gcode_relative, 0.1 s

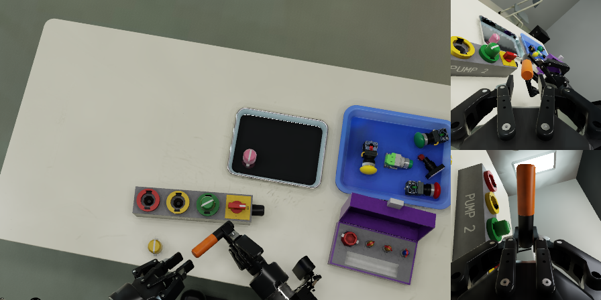R 268 29 144, 63 77 1, 19 -17 97, 22. L 185 109 174, 74 -62 -26, -31 -65 69, 42. Camera 135 9 1374, 25 4 -97, 18 -98 0

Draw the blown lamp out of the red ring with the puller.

T1 G91 G1 X0.0 Y0.6 Z0.9 A0.1 B-0.2 C0.1 S6.1
T2 G91 G1 X0.1 Y-0.5 Z0.4 A-0.4 B-0.2 C0.3 S42.0
